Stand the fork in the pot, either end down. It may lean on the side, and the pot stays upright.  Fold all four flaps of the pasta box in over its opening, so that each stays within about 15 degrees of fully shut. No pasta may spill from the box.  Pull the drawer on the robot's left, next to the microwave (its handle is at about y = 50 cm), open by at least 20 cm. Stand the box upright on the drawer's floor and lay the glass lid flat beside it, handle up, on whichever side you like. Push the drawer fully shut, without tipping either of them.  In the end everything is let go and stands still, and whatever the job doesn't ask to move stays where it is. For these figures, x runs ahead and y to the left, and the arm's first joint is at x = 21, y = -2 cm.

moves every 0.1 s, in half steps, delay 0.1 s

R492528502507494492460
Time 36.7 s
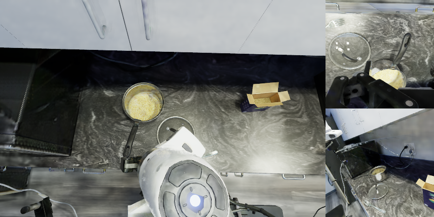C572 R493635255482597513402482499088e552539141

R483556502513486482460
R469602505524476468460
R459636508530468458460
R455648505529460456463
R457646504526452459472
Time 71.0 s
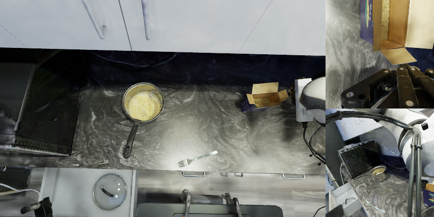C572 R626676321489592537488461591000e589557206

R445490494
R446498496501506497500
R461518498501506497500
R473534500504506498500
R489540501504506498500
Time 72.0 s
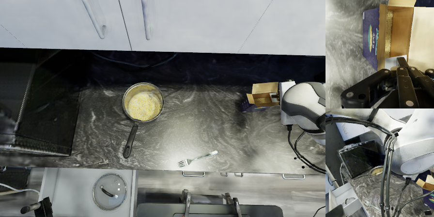C572 R615677319490592537488462592000e584554206

R502498508
R502464508
R502466508
R501468506
R498478505
R497488504
R496494502
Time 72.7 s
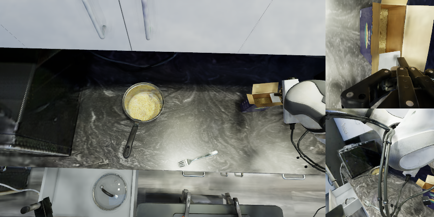C572 R615674320491592538488461591000e583553205

R496496502
R497496504
R497496504
R499496503
R501496502
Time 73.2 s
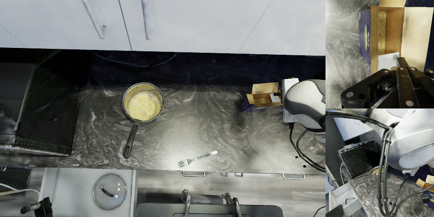C572 R615673320490592538490461592000e583553204

hold
hold
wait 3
R469496509503502487500
R434492516503506476500
R413492515504510469500
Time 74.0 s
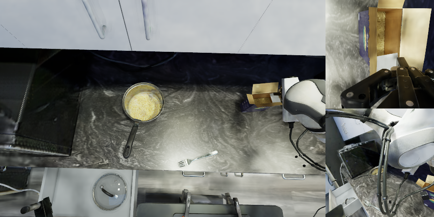C572 R614673320491592538490461592000e583553204

R402490510505510466500
R408488500505510466500
R419486496506510468500
R417492482501512468500
R436496481502510477500
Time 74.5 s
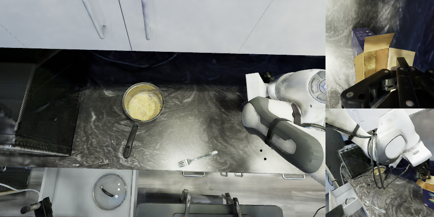C572 R596672324513592537488465593000e566549208

R424500474497510477500
R424508462494510479500
R422512453487510480500
R441520463491506487500
R467524474494502492500
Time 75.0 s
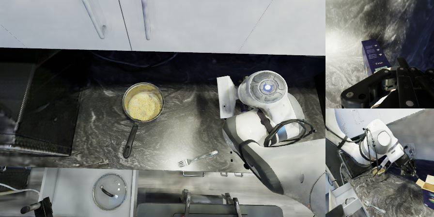C572 R582673319529591530491471595000e553547208

R493540486
R507556492
R514556497
R514550506502494499500
R518528513504492500500
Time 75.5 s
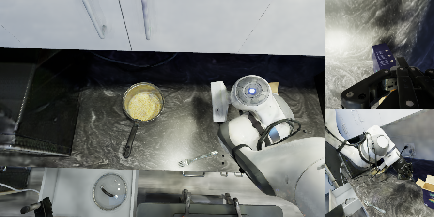C572 R582679315532591526494474596000e551548210

R523506518504492500500
R529486521504492500500
R530476523504490500500
R533470521504490500500
R533468517503490501500
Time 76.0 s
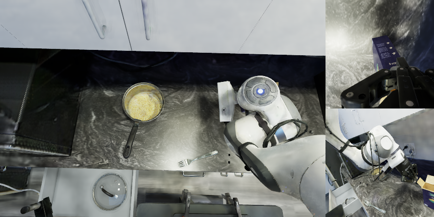C572 R589679316533590527495474596000e552549211

R537474515503490501500
R541480515501490502500
R543490514501490502500
R541496515501490502500
R530516514501490502500
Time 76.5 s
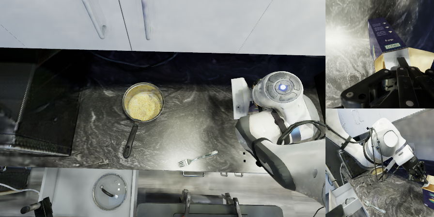C572 R599674317533590527494473596000e556548210

R517534516501490502500
R503546519501490502500e495526539
R493552522503490501500e491530543
R492542524503490501500
R493530522504490498500
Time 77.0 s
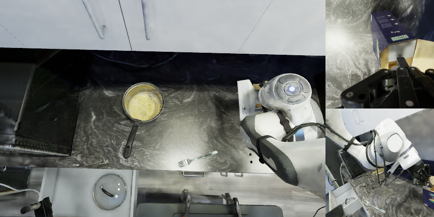C572 R603677316532591527494473596000e557550212

R493530517502492499500
R492530515502492499500
R492496515500492500500
R492462515500492500500
R493462513500492500500
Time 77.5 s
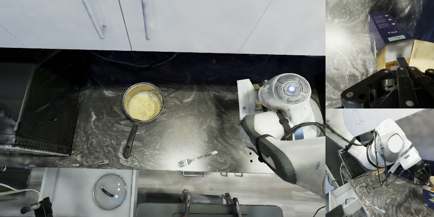C572 R603677317532591528494473596000e557550212

R493466508500494500500
R491476500
R490484498
R489488497
R489490497
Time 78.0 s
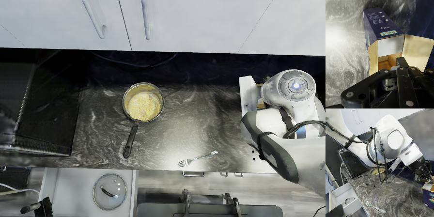C572 R603674319532590529492472596000e557549211

R492490497
R494492496
R498494496
R500498496
R500502496
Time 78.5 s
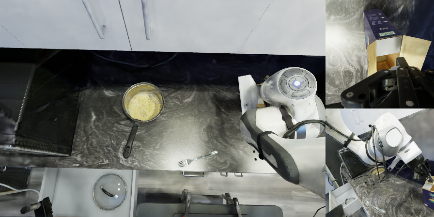C572 R602672319531590529491473596000e557548210

R500504496
R500504496
hold
hold
hold
